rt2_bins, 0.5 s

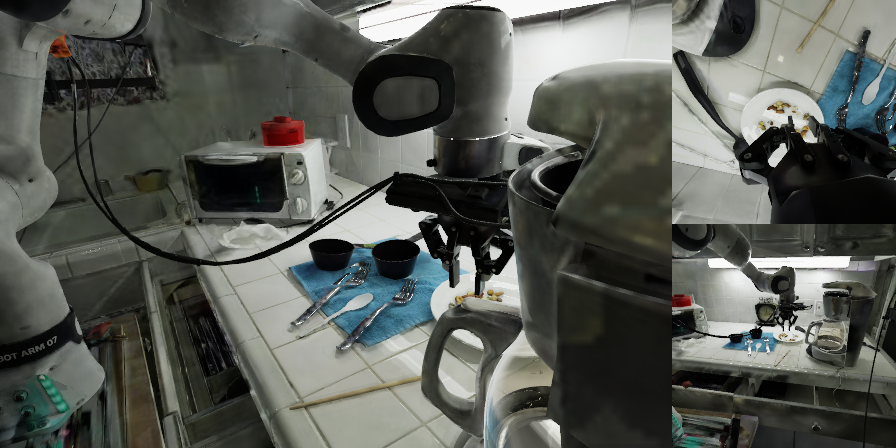R 560 -367 82, 7 3 -100, -31 95 0, 34. Camera 162 -696 374, 47 81 -36, 85 -52 -7

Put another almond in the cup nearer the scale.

0 134 118 115 128 129 131 157
